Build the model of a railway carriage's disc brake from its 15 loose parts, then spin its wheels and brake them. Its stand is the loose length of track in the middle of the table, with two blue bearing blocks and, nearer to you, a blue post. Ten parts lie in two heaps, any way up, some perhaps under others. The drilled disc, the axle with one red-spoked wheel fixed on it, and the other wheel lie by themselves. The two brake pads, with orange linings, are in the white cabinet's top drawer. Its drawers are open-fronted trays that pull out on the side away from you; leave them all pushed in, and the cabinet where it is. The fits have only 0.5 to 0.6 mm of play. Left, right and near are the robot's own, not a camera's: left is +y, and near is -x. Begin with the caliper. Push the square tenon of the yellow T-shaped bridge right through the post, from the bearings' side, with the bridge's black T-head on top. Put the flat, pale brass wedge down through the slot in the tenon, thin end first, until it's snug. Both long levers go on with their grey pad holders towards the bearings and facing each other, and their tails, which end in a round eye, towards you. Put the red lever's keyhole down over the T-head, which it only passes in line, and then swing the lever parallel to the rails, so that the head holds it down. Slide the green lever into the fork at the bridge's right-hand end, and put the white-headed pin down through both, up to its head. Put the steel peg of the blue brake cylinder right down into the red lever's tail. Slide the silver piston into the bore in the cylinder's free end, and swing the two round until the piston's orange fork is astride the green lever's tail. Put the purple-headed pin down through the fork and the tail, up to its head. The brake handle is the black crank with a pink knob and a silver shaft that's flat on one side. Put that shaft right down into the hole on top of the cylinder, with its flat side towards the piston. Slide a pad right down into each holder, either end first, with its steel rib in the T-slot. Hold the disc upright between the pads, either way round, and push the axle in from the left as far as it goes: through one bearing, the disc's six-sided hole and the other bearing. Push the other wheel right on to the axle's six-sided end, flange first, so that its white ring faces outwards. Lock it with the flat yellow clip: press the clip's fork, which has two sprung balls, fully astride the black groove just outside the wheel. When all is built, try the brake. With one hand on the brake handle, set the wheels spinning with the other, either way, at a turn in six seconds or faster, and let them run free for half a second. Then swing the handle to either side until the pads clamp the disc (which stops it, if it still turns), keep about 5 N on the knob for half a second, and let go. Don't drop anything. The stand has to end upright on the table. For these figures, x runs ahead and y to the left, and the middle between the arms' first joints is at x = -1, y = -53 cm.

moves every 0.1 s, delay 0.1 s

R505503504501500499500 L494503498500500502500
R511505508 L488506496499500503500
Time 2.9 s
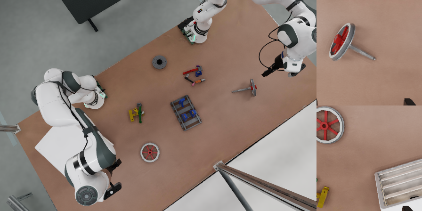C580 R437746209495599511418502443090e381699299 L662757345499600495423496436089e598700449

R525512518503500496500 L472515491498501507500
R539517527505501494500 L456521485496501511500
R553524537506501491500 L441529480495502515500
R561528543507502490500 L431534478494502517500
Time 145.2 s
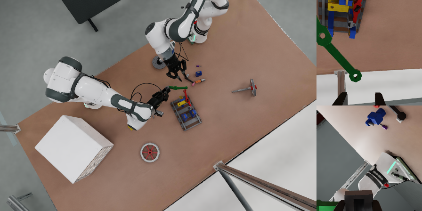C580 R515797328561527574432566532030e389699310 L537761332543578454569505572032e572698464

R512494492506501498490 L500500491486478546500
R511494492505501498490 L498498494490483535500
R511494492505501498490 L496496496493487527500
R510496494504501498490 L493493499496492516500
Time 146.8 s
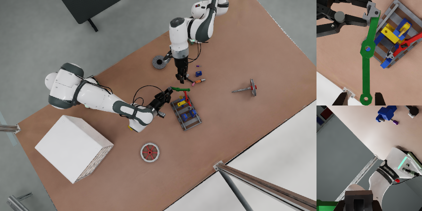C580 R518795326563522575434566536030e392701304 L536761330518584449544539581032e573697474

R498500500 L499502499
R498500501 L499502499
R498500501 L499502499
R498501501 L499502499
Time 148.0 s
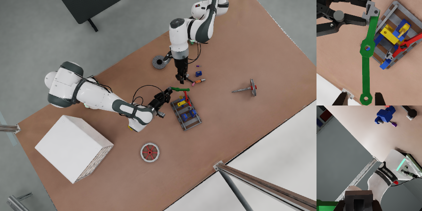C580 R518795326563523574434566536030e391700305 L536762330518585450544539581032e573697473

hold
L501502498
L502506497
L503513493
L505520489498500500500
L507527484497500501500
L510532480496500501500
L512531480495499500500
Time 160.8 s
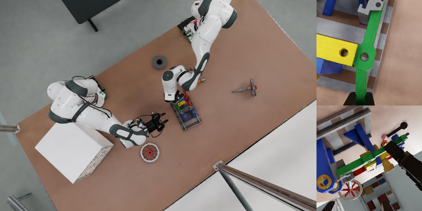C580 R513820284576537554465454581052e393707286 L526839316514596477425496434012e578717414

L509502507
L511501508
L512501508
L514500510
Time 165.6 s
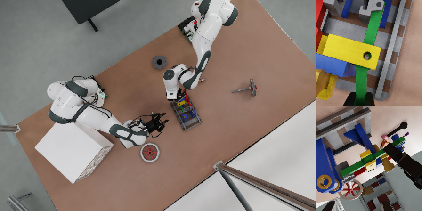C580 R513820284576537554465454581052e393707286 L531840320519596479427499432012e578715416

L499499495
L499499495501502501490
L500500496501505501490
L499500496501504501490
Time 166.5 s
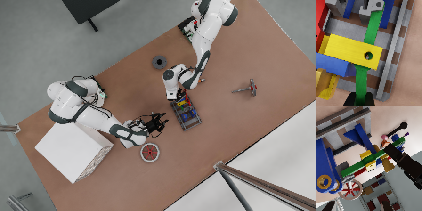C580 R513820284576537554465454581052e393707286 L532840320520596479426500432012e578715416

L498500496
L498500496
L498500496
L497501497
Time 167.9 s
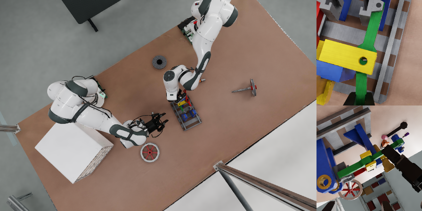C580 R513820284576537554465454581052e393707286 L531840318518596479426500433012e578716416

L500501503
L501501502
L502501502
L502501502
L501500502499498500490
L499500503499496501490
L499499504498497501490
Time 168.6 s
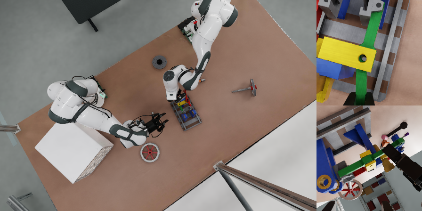C580 R513820284576537554465454581052e393707286 L531840318518596480426500432012e578716415

L499499505
L500499506498502501490
L501499507498506501490
L501499506498504500490
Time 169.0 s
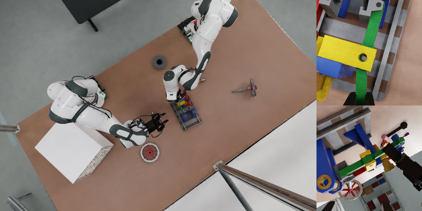C580 R513820284576537554465454581052e393707286 L530840318517596479426498433012e578716415

L501498506498502500490
L501497506
L501497506
L501497506
L501497506
L501497506
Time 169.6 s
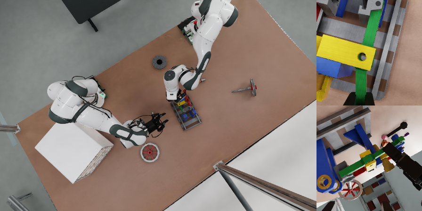C580 R513820284576537554465454581052e393707286 L530840318516596479426498433012e578716416

L501498506
L501498506
L501498506
L501498505
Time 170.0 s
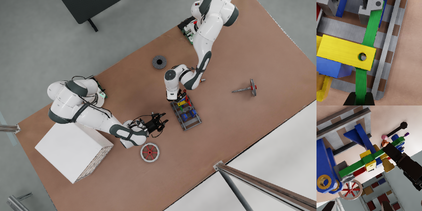C580 R513820284576537554465454581052e393707286 L530840318515596478426497433012e579715416

L501498505
L501499504500499498490
L500499503500497498490
L500500502501497498490
L500500502501497499490
L502500503501501498490
L503500503501504498490
L502500503501502498490
L501500502501500499490
L501500502
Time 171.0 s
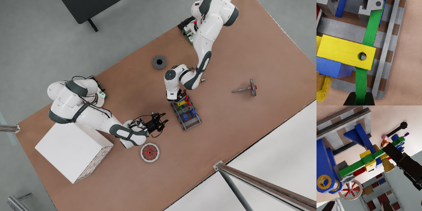C580 R513820284576537554465454581052e393707286 L530840319515596478425497434012e579715416

L501500502
L501500502
L501500502
L501500502
L501500502
L501500502
L501500502
L501500501501497499490
L500500500501495500490
L500500500501496500490
hold
L501499498500502501490
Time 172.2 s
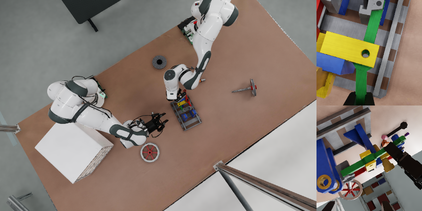C580 R513820284576537554465454581052e393707286 L530840320517597480426499433012e578715416

L502499498500505501490
L502499497500503501490
L501499496499501501490
L501499496
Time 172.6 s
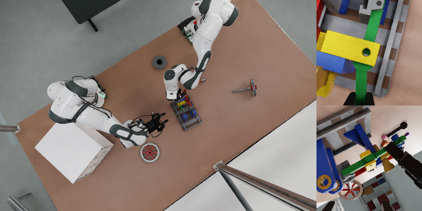C580 R513820284576537554465454581052e393707286 L530840320517597480425499433012e578715416

L501499496
L501499496
L501499496
L501499496
L501499496
L501499496
L501499496
L501499496
L501499496
L501499496
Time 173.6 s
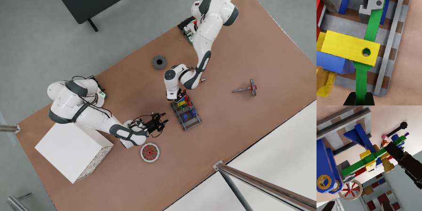C580 R513820284576537554465454581052e393707286 L530840320516597479426498433012e578715416

L501499496
L501499496
L501499496
L501499496
L501499495
L501499494
L501499493
L501499493
L502499493
L502499493
L501499493
L501499493
L501499493
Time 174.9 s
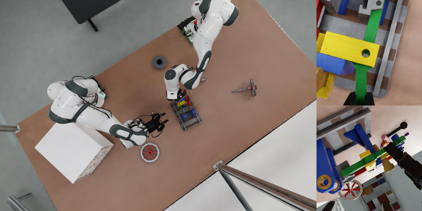C580 R513820284576537554465454581052e393707286 L531840319515597479426497433012e579715416

L501499493
L501499494
L501499494
L501499494
L501499494501501500490
L501499495
L498499498503500501490
L494500502504500502490
L493501504504500502490
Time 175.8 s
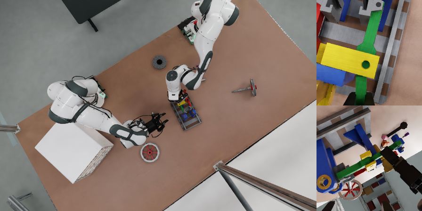C580 R513820284576537554465454581052e393707286 L533839317514597480425497433012e579715416

L493502505504500501490
L493502505
L493503505502499500490
L493503505501500499490
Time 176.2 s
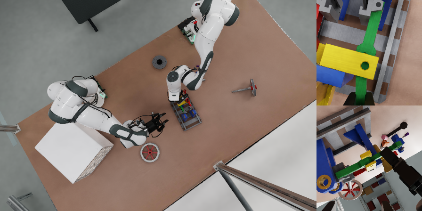C580 R513820284576537554465454581052e393707286 L533839317514597481425497433012e579715416

L493503505
L493503505
L493503505
L493503505
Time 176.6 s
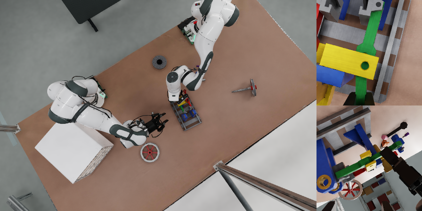C580 R513820284576537554465454581052e393707286 L532839317514597482426498433012e579716416

L493503505
L493503505
L493503505
L493503505
L493503505
L493503505
L493503506
L492503506
L492503507
L491503507
L491503508
L491503508
L491503508
L491503508
L491503508
L491503507
L492503507
L492503507
L492503507
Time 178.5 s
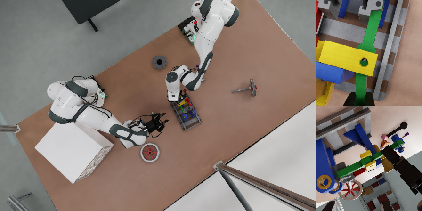C580 R513820284576537554465454581052e393707286 L531840318514597482425499434012e579716415

L492503507
L492503507
L492503507
L492503507
L491502508
L493502508
L500502505
L506501502
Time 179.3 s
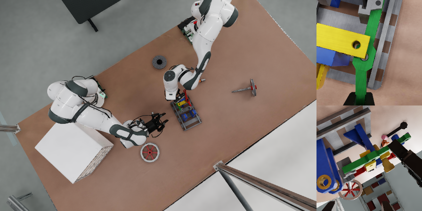C580 R513820284576537554465454581052e393707286 L526840320513598482425498434012e578716415

L510501500
L511501500
L511501499
L511501499
L511501499
L510501499
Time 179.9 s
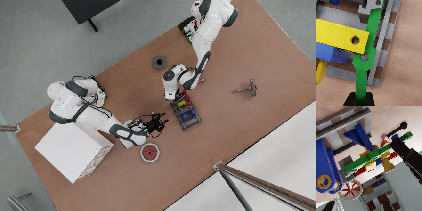C580 R513820284576537554465454581052e393707286 L527840321513598482425498434012e578716416

L509500499
L506499500
L505499500
L505499500
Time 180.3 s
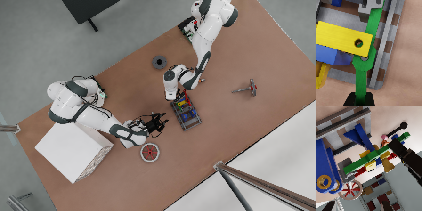C580 R513820284576537554465454581052e393707286 L527841320514597482425498434012e578716416

L505499500
L505499500
L505499500
L505499500
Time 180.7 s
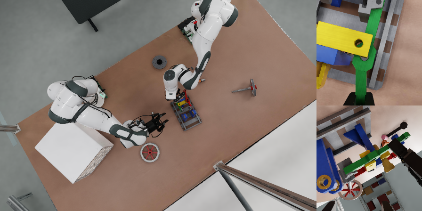C580 R513820284576537554465454581052e393707286 L528840320513597481425497433012e578716416

L505499500
L506499499
L506499499
L507499498
L508499497500499500490
L509499496
L510499495501499500490
L511499495
L511499494
L512499493502499500490
L512499493
L512499493
L512499493
L512499493
L512499493
L512499493
L512499493
L512499493
L512499493
L512499493
L511500494
L510500494
L508500495
L506500497
L504500498
L502500499
L501500500
L500499500
hold
L500498500
L500497500
L500497500
L501497500
L502497499
L503497499
L504497498
L505497497
L506497497
L507497496
L508497496
L509497495
L510497495
L510497495
L510497495
L510497495
L510497495
L509497495
L509497495
L509497495
L509497495
L509497495
L508497495
L507497496
L506497497
L503497498
L501498499
L499498500
L498498501
L498498501
L498497501
L498496501
L498495501
L498494501
L498493501
L498493501
L498493501
L498493500
L498493500
L498493499
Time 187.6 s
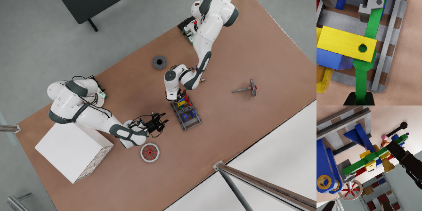C580 R513820284576537554465454581052e393707286 L529840320514597482426498432012e579715416

L499494499
L500495498
L501495497
L502495497
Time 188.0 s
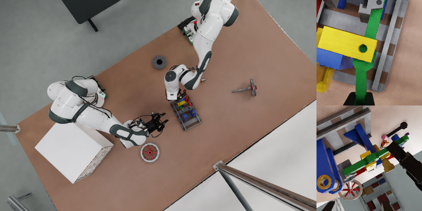C580 R513820284576537554465454581052e393707286 L529840320514598483426499432012e579715416

L503495496
L504496496
L504496495
L505496495
L505496495
L505496495
L505496495
L505496495
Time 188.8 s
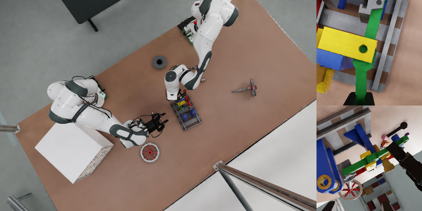C580 R513820284576537554465454581052e393707286 L529840320513598483426499433012e579715416

L505496495
L505496495
L505496495
L505496495
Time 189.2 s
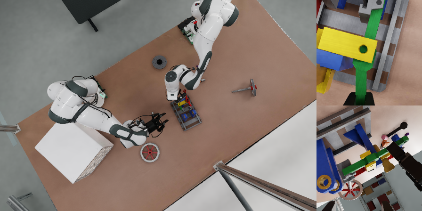C580 R513820284576537554465454581052e393707286 L529840320513598484426499433012e579715416

L505496495
L505496494
L505496494
L506496493
L506496492
L507496492
L507496491
L508496490
L508496490
L508496490
L508496490
L508496490
L508496490
L508496490
L508496490
L508496490
L508496490
L506497492
L505497493
L503498496
L500499499500500500490
L500499500
L499499501
L499499501500500500519
L499499501500500500519
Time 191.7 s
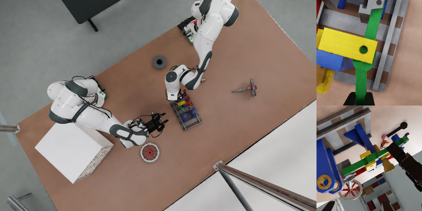C580 R513820284576537554465454581052e393707286 L530840320513598484426499433017e579715416

L499499501500500500519
L497500500500500500509
L494502502
L493503502
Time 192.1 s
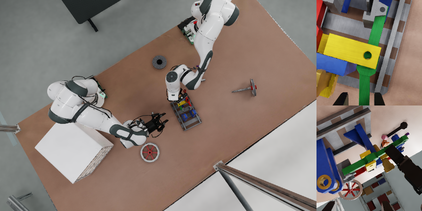C580 R513820284576537554465454581052e393707286 L531839320514598484426499432031e579715416

L494503502
L495503502
L496503501
L497503501
